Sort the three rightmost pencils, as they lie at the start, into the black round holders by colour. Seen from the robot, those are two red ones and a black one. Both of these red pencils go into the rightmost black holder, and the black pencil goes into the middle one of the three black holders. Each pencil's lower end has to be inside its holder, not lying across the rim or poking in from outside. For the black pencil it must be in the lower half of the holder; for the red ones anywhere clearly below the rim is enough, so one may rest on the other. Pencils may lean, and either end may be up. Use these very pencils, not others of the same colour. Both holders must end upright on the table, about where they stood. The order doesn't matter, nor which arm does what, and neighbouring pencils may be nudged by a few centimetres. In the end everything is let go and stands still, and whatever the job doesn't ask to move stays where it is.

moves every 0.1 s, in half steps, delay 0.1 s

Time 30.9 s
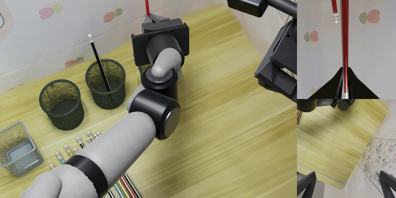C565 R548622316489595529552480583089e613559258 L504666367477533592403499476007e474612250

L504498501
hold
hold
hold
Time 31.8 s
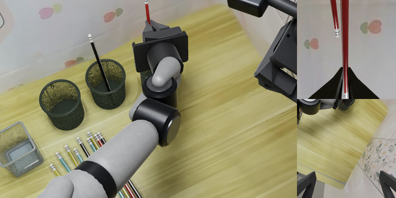C565 R548622316489595529552480583089e613559258 L504674367476531592403500475007e478619251

L510562491
L509546492
L508536494
L508528496
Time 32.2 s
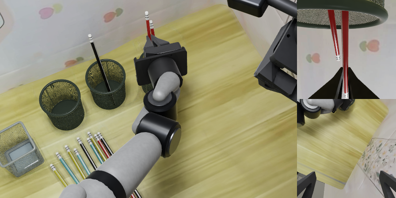C565 R548622316489595529552480583089e613559258 L504684366476531592403500475007e481625251

L506528496
L503524497
L503518497
L505514498
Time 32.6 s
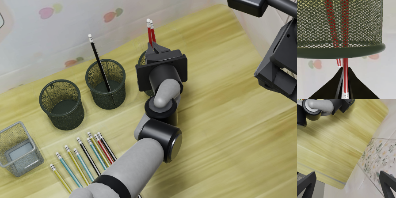C565 R548622316489595529552480583089e613559258 L505690365477531592403499476007e483628251

L504510499
L502510501
L502510501
L500510500
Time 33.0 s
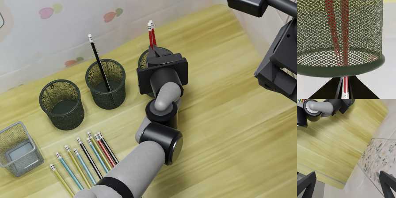C565 R548622316489595529552480583089e613559258 L505692365477531592403499476007e485629251

L503506499501502498514
L502500501501502498513
L499498502500500500511
hold
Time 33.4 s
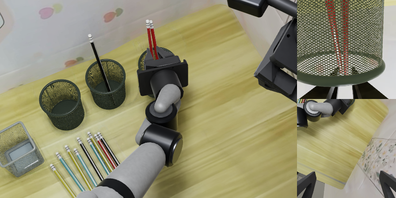C565 R548622316489595529552480583089e613559258 L506693365478531592403500477018e485630251

hold
hold
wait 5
L507490473492500497500
L514480446482500496500
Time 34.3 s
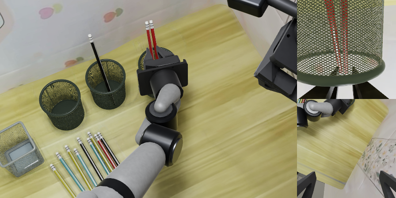C565 R548622316489595529552480583089e613559258 L506693364478532592403501476018e484629251

L511478449484502497500
L499460441480500497500
L501448418472498497500
L511422419470500496500
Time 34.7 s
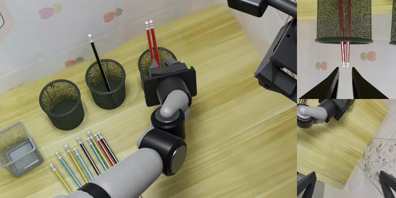C565 R548622316489595529552480583089e613559258 L510687352480546587403501477018e473620247

L507412437472500495500
L500446464484500499500
L489480490
L489506494
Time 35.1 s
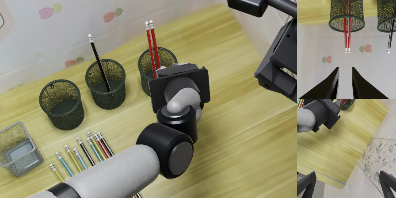C565 R548622316489595529552480583089e613559258 L513674342483558579403501478018e465606243

L494510494
L496510494
L496510492
L496508494
L498506495
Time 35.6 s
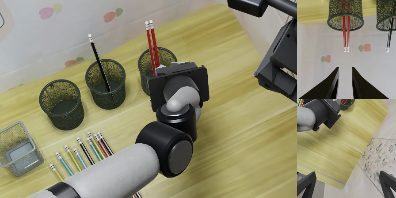C565 R548622316489595529552480583089e613559258 L512674342482558579403501477018e465606243

hold
hold
hold
hold
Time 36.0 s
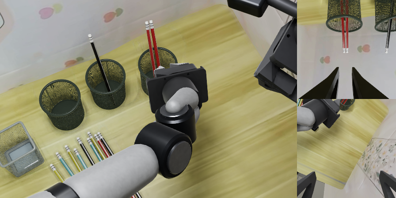C565 R548622316489595529552480583089e613559258 L512674342482559579403500477018e465606243

hold
hold
hold
hold
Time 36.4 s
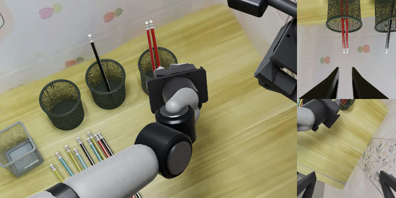C565 R548622316489595529552480583089e613559258 L512674342481559579403500477018e465606243

hold
hold
hold
hold
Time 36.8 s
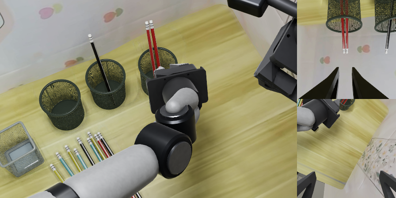C565 R548622316489595529552480583089e613559258 L512674342481559579403500477018e465606243

done
